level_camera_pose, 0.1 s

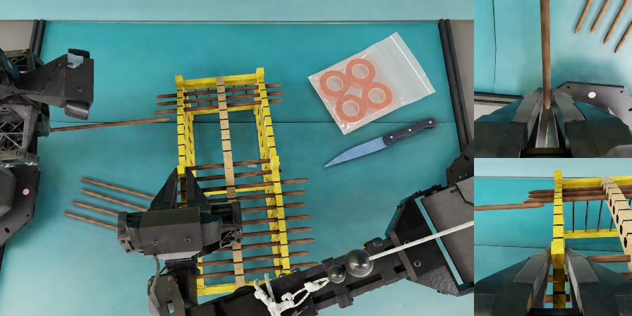R -79 504 131, -10 31 95, 99 3 10, 9. L -290 528 210, -1 100 1, 10 1 -99, 4. Camera 694, -1 96 29, 100 1 0
R480626283490531595599503510009 L427632302499600501510501401004

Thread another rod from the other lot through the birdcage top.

R480629283491532594600501510000 L428632302499600500510501400000
